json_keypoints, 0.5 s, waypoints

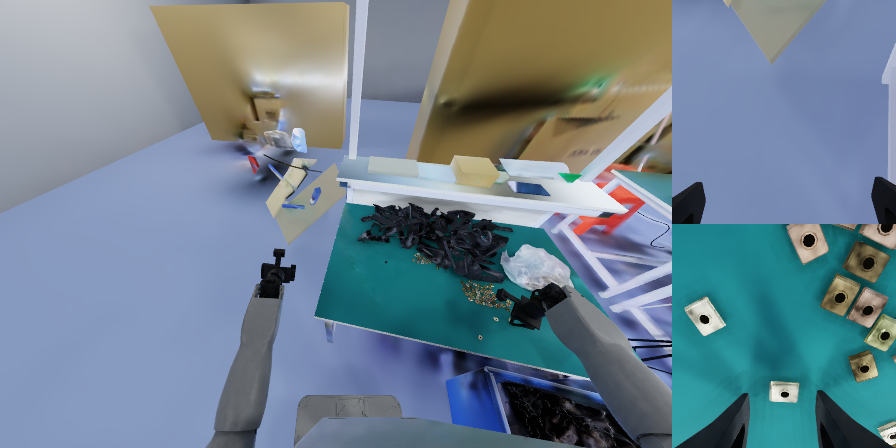R 395 -639 18, -1 0 -100, 72 -69 0, 35. L 595 305 83, 78 11 -62, 1 -99 -17, 89. Base. Camera 157 60 817, 69 0 -72, 0 -100 0
{"right": {"points": [396.2, -639.0, 138.5, 375.3, -620.0, 18.6, 415.3, -658.2, 18.4]}, "left": {"points": [502.2, 292.1, 157.2, 595.8, 251.6, 73.8, 595.0, 359.2, 92.0]}, "base": [0.0, 0.0, 0.000]}

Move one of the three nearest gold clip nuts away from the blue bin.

{"right": {"points": [396.7, -638.9, 132.5, 375.4, -619.9, 12.7, 415.2, -658.3, 12.3]}, "left": {"points": [502.7, 292.2, 157.1, 596.3, 251.7, 73.6, 595.5, 359.4, 91.8]}, "base": [0.0, 0.0, -0.001]}
